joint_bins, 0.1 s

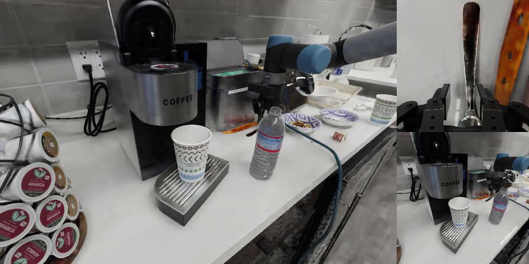R joints -188 -50 72 -112 -90 -104, 745 32 35, 0 0 -100, 99 11 0, 28. Camera 333 630 357, 72 -50 -48, -56 -83 1

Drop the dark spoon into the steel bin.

128 128 128 128 128 128 83
